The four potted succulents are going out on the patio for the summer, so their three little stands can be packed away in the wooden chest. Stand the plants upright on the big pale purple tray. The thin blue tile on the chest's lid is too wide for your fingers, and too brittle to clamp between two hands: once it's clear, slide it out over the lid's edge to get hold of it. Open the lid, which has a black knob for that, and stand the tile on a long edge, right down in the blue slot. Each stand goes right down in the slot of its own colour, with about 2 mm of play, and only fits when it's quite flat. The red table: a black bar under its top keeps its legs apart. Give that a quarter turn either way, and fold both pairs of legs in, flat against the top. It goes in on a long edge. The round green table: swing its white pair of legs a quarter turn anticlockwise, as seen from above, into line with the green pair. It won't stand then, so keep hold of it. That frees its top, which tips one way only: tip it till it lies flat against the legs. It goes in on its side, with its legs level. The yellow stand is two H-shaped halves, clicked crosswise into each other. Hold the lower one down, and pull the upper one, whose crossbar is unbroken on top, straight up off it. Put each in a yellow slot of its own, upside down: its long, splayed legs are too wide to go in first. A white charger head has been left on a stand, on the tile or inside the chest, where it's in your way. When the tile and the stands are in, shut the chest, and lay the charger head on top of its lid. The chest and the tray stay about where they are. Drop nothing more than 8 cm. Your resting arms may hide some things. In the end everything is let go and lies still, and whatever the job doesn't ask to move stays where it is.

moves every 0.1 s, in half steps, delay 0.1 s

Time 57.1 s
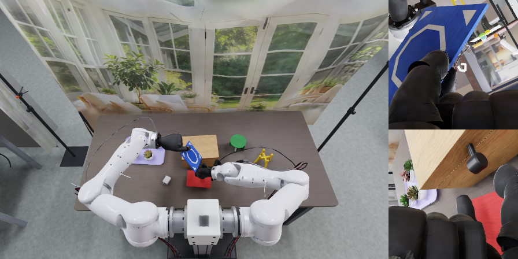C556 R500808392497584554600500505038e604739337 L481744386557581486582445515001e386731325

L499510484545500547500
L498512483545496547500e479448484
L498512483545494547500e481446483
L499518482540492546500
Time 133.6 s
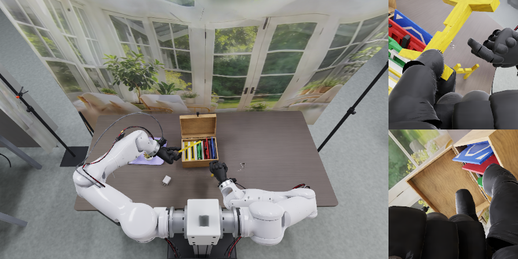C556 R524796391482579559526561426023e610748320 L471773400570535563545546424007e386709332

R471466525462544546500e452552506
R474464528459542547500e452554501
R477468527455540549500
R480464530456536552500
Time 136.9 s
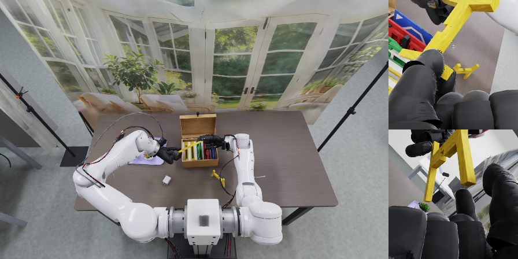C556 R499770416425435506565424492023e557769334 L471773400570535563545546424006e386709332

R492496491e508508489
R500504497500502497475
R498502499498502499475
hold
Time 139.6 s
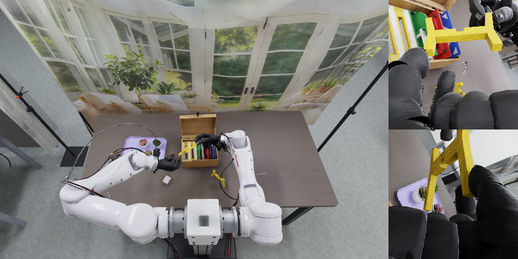C556 R493772414411457487545418465006e561770333 L465781393526554580591513461024e378712315

R477510497554498463498 L496554482464442488500
R477512497551498463498 L498554483464442488500
R476512495551496463498 L499552484465442486500
R475514496551496463498 L503552482465442486500
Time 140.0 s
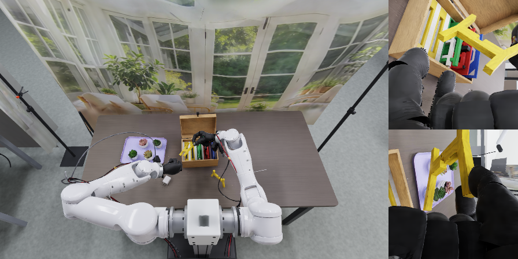C556 R489775415403490476524427435006e564770331 L464791392499572569600498504024e378715314

R474514495551496463498 L502552484464442488500e509532517
R475514493552494462498 L503550487465442486500e513536520
R473512492552494462498 L503542490470446487500
R473514492551496463498 L503538490473454489500
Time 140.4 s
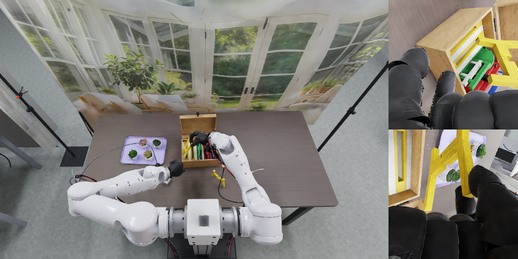C556 R484778415406525478508452413006e566771330 L463801389481588544588495547024e380720318

R472516491551496463498 L503532492477460490500
R472516491551494463498 L501530496480464493500
R472518491551494463498 L498518499490480497500
R472520494549496462498 L499504502498494499500
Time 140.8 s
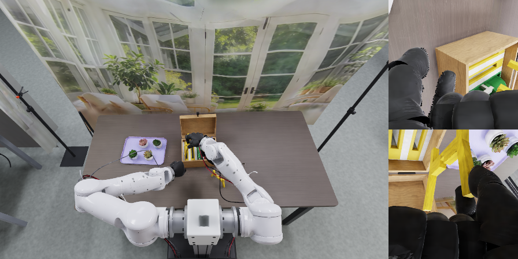C556 R480781415417556492501486401006e569771329 L463808387478594524572499569024e382724323

R473524492544496466498
R475526493540494470498
R485538493525496481498
R494548495510498490498
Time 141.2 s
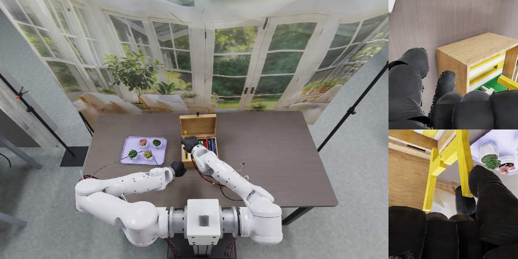C556 R475785414432572510503517401006e569771329 L463808387478595523571499570024e383725323

R501534498
R501516498
hold
hold
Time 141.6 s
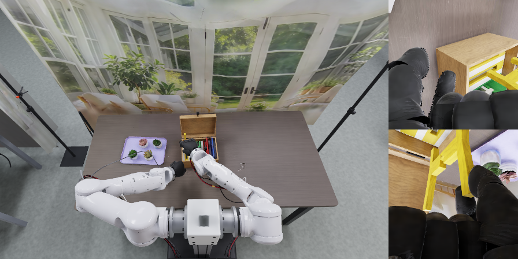C556 R475790414434574512504519402006e569771328 L463808387478595524571499570024e383725323

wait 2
R500504500
R500506500497500500498
R500514500
R500518500
R500526493507500500498
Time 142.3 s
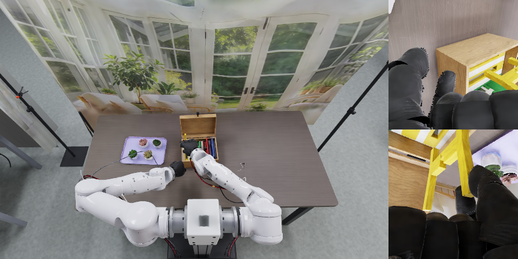C556 R475792414434574512504519402006e569772328 L463808387478595524571499570024e383725323

R498532486514498501498
R501538483510498500498
R503532487506500499498
R500522493
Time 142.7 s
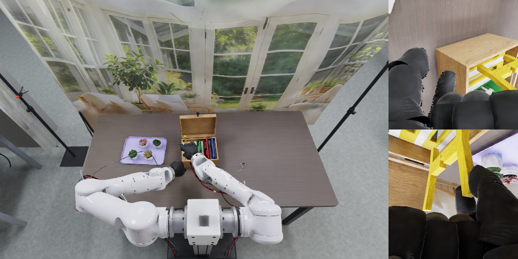C556 R475797413433573517504526404006e570773324 L463808387478595524571499570024e383725323

R500518497
R500514500
R498512499
R498508496
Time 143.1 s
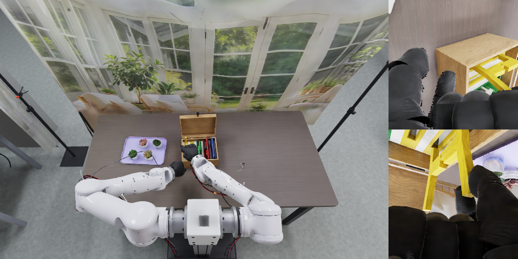C556 R475800413434573518504527404006e570774323 L463808387478595524571499570024e383725323

R498506496
R499506502494500501498
R499506504490500500498
R498502509490500500498
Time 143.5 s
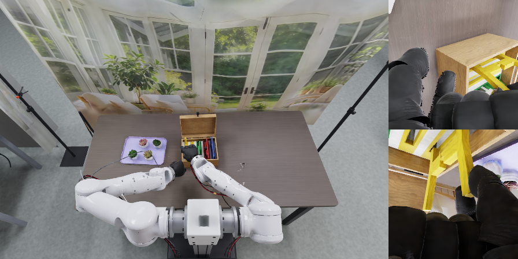C556 R475801412434573516504525403006e570774323 L463808387478595524571499570024e383725323

R499498512490500500498
R498500509493500500498
R498496506
hold
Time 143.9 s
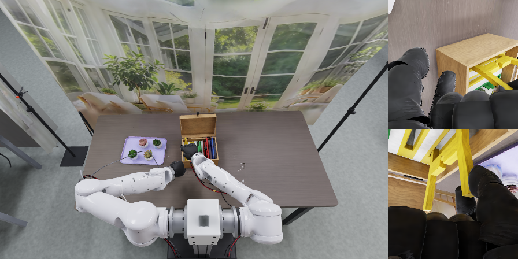C556 R475802414434574512505520402006e569773325 L463808387478595524571499570024e383725323

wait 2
R500518500
R500540500
R501554498496500499498
R500554497
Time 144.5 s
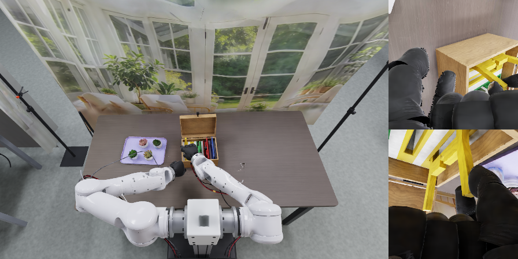C556 R475806414434574512504520402006e568774325 L463808387478595524571499570024e383725323

R500538500
R500530497
R500516497500500500517
R498508496500500500517
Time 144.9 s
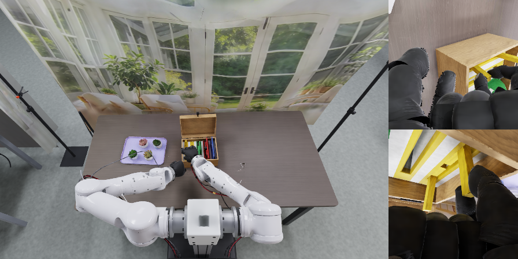C556 R475812415434574511505519402006e567774324 L463808387478595524571499570024e383725323

R500504497500500500510
R500502497
hold
hold
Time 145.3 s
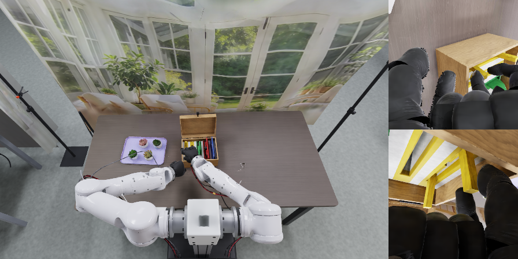C556 R475813414434574511505518402017e567774324 L463808387478595524571499570024e383725323

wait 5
R500470500
R500442500
R509424504482500514500
R521422509464502528500
R538430519452506536500
